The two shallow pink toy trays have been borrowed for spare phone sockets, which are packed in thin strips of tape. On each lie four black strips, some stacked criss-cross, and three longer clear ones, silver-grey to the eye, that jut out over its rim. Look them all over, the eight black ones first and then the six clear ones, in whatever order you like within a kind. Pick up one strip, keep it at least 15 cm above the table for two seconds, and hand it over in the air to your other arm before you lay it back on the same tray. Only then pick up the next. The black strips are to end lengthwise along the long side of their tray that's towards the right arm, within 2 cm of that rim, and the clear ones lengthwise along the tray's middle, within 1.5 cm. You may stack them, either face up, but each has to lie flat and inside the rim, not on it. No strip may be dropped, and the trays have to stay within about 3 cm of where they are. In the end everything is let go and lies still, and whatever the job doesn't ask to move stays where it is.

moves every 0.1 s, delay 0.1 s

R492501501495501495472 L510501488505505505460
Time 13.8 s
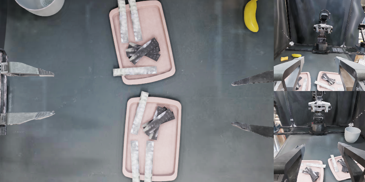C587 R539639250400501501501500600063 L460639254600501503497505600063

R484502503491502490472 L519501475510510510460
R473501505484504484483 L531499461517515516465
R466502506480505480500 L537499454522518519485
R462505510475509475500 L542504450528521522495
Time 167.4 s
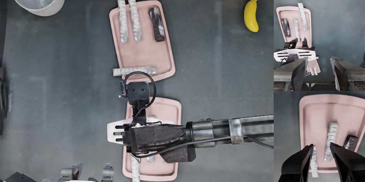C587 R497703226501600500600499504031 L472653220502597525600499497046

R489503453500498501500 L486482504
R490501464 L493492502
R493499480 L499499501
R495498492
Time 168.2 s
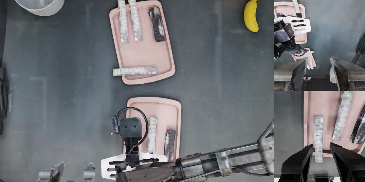C587 R494705212501600500600499506031 L468647221501596527600499499046

R498498500 L501503501
L501503500
L501503500
L501503500
hold
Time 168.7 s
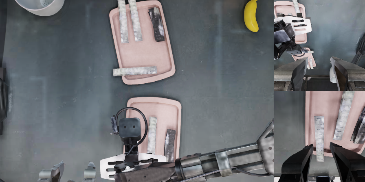C587 R494704212500600500600500506031 L468648221501596527600500499046

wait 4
R499503499
R499506498
R499512498500499500500
R500517499
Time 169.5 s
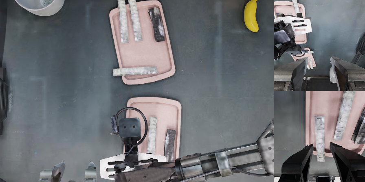C587 R493705212500600500600500505031 L468648221500596527600500499046

R501517499
R503516499
R505513500
R505510500
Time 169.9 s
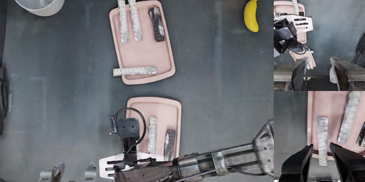C587 R493708212499600500600501505031 L468648221500596527600500499046

R505508500
R505507500
R505507500
R505507500
R504505500
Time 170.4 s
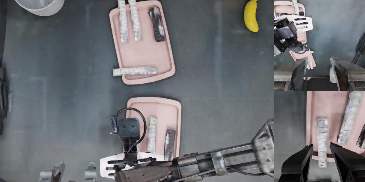C587 R493710212500600500600500505031 L468648221500596527600500499046

R502503499
R501502500
hold
hold
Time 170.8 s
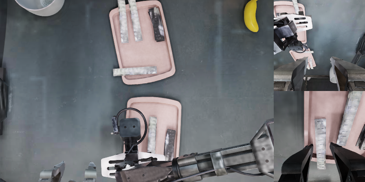C587 R494710212500600500600500506031 L468648221500596527600500499046

hold
R500500500500500500481
R500500500500500500481
R500500500500500500489
R500500500500500500493
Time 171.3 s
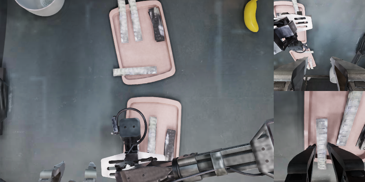C587 R494710212500600500600500506019 L468648221500596527600500499046

R500500500500500500493
R500500500500500500493
R500494500
R500489500
R500479504
R499468508
R499457521
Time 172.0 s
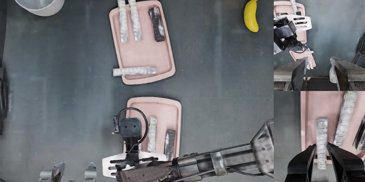C587 R496708212504600501600496507019 L468648221500596527600500499046

R500453533499502503490
R504454550500504503490 L504502503
R508457560500505502490 L508505505
R510457567500505502490 L523514514
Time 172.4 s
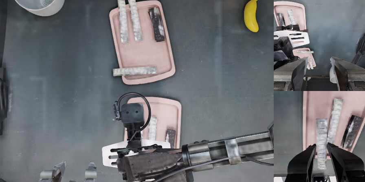C587 R497695226502600501600498506019 L469649221501596527600500498046

R512456570500505502490 L536521522
R513457570500505502490 L549528531
R513457569500504501490 L556532536
R512461563501504501490 L558533537
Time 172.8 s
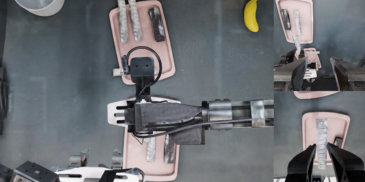C587 R502683249502600500600498502019 L483658229500596527600500498046

R511464557501504502490 L558533537
R506468544501503503490 L551528532
R504472534500502503490 L543524528
R501480519500501503490 L527514522
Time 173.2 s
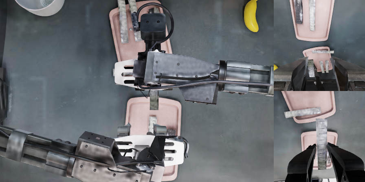C587 R506675265503600501600497499019 L502669240500596528600501499046

R499486510500501503490 L515506518
R497489504500501503490 L507499517
R497489502500501503490 L503498519
R497489502500501503490 L501497521
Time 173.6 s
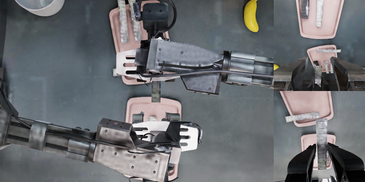C587 R506674267503600500600497499019 L505672245500596527600500498046

R497490502500501503490 L500497523
R498492503 L498496521
R499495502 L497496519
R499497501 L497494514
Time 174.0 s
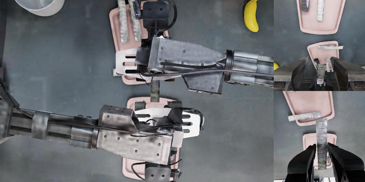C587 R506671267501600501600499498019 L506673251499596527600501499046

L498491510
L497491506
L497491505
L497491504
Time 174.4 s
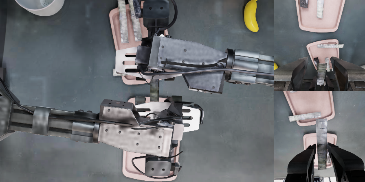C587 R506671267500600501600500498019 L506673253499596527600501499046

L497490504
L497490504
L498493504
L499497502
hold
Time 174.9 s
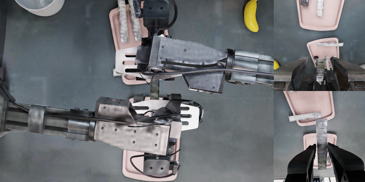C587 R506671267500600501600500498019 L506671254500596527600500499046

hold
hold
L499500500500501500465
L500500500500501499465
L500500500500500499478
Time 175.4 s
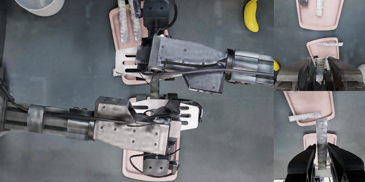C587 R506671267501600501600499498019 L505671254500596527600500498017

L501500500500500500495
L501499500500500500495
L501500500500500500495
L502500499500500499505
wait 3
R500500500500500500524
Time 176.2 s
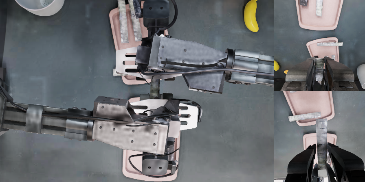C587 R506671267501600501600499498019 L505671254500596527600500498017

R500500500500500500524
R500500500500500500517
hold
hold
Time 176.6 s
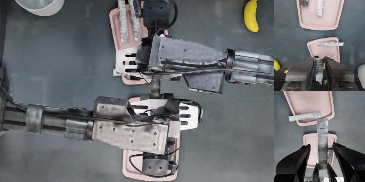C587 R506671267501600500600499498042 L506671254501596527600500498017

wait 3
R500499500 L499501500
R500496511 L499506498
R500492521 L499510496
R499499544500499500500 L498521483
R497509562 L497530471501501501500
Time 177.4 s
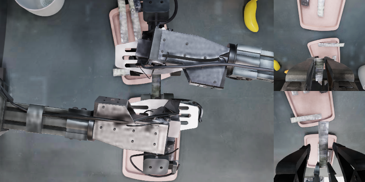C587 R505668273499600501600501500042 L506673253502596527600499499017

R492529574500497498500 L497538453503503501500
R488541578500496498500 L496546443504503502500
R484553570499494498489 L495551437504503503500
R481558562499492499489 L494553435504503503500
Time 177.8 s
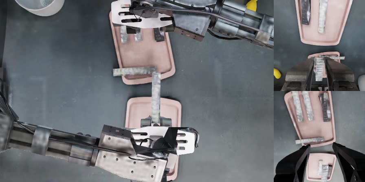C587 R502679299500600501600500505038 L506685235503595530600498498017

R480560541499492499493 L494550441504503502500
R480558523499492499500 L496544446503503501500
R483549508499493500500 L498535461502502500500
R485540502500493500500 L499529475
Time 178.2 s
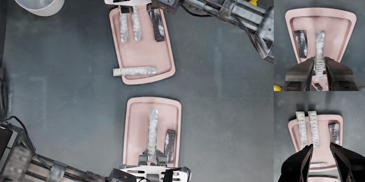C587 R496698310501600500599499514031 L504700217502594534600499495017

R490525500500496500500 L500521489
R494515498 L501518496
R496507498 L501515499
R497505498 L499515499
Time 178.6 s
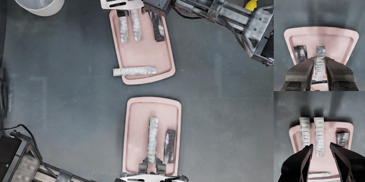C587 R493703311500600500599500517031 L504706214503594534600499495017

R499504498 L498512500
R499504498 L497510500
R499504498 L496509501
R499504498 L496508501
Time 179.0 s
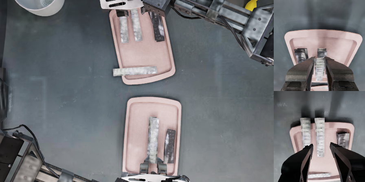C587 R493703311500600500599500517031 L505707214504594533600498495017

R500504498 L496507501
R500503499 L496507501
R500502500 L497506501
L498503500
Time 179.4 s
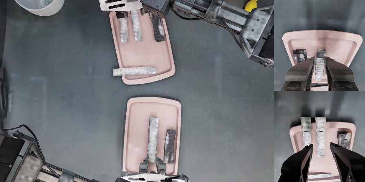C587 R493704310501600499598499518031 L504708214503594534600499495017

hold
hold
hold
hold
L499500499501501501514
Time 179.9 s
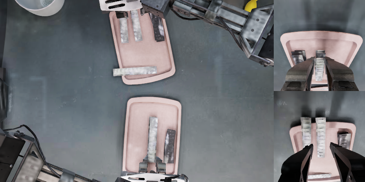C587 R493704310501600500598500518031 L504709214502594534600499495017

L500500500500501500509
hold
hold
hold
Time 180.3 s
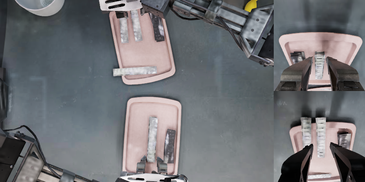C587 R493704310501600500598500518031 L504709214502594534600500495027

hold
R501503500 L500494499
R502507500500499500500 L500490499
R502513499 L501480500
R503518499 L502471501
R503517499 L504456513498500498500
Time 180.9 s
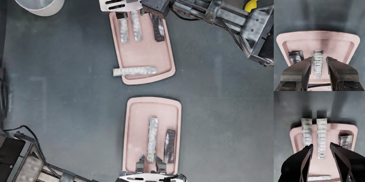C587 R492706310500600500598500519031 L503707215500593536600502495027

R503516499 L506446526496499498500
R503510498 L507439543495497498520
R503507498 L508437555495496498520
R503504498 L507438556495496498512
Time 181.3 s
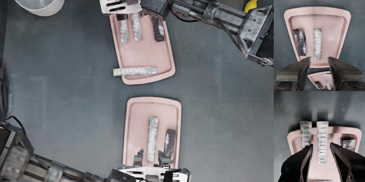C587 R492709310500600500598500519031 L504690226500595532600502495045

R503504498 L506440553495497497500
R503504498 L504452539496498497500
R503504498 L504462528496498497500
R503503498 L503477514497499498500
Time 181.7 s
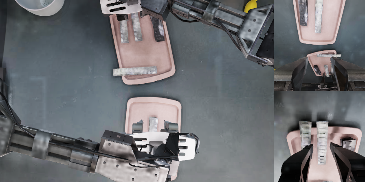C587 R493710310500600500598500519031 L505675241499596528600501498046

R502502499 L503486506
R502502499 L503490502
R502502499 L503491501
R502502499 L502492502
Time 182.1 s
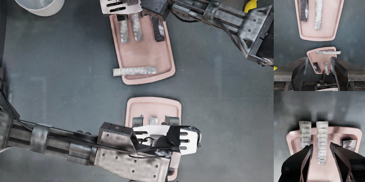C587 R493710310500600500598500519031 L505673242499596528600501498046

R502502499 L502492502
R502502499 L502494501
R502502499 L502496502
R502502499 L501498501
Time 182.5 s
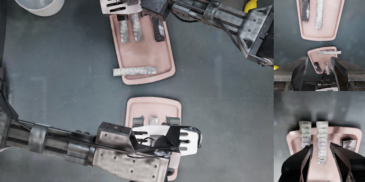C587 R493710310500600500598500519031 L505672242501596527600500498046

R502502499
R502502499
R502502499
R502502499
R502502499499500499481
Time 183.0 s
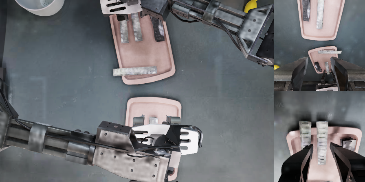C587 R493710310500600500598500519031 L505672242501596527600500498046

R502502499499500499481
R501501500500500500489
R500501499500500500493
R501500499500500500493
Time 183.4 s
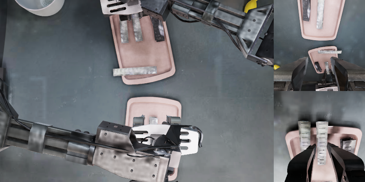C587 R493710310500600500598500519019 L506671242501596527600500498046

R501500500500500500493
R501494500
R501489500
R502477496
R502466492500501501490
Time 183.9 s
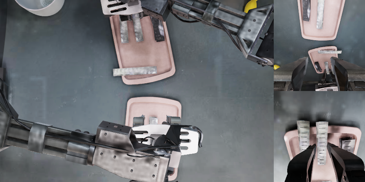C587 R494710310502600499598498519019 L506671242501596527600500498046

R503453479501504502490
R506446466501506503490
R510445451501506502490
R513445443501507502490 L500500501
